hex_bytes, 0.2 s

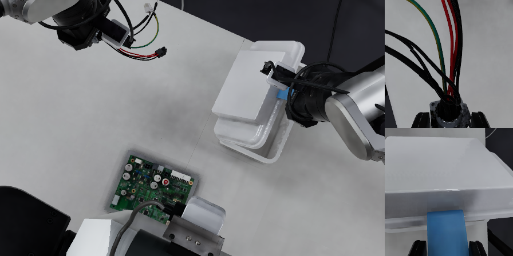R 220 922 214, -21 95 25, 46 -13 88, 38. L -212 918 351, 8 100 -4, -48 0 -88, 35. Camera 1166, 0 99 16, 100 0 0

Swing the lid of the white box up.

89A80D7CB7FB76F7FABE87C080978181B7FE657FFF
